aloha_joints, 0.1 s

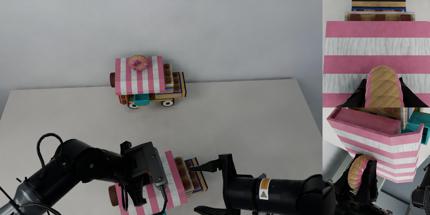R joints 39 50 -47 30 49 103, 143 -72 270, 28 72 -63, -89 -5 -45, 79. L joints -40 76 -62 -24 55 44, 195 34 211, 11 -51 -85, -97 -24 2, 22. Camera 14 15 800, 54 -3 -84, -5 -100 0
[-0.700, 1.324, -1.074, -0.418, 0.955, 0.769, 0.22, 0.684, 0.866, -0.819, 0.530, 0.850, 1.800, 0.79]

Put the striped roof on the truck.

[-0.707, 1.351, -1.079, -0.406, 0.958, 0.756, 0.00, 0.684, 0.866, -0.819, 0.530, 0.850, 1.800, 0.80]
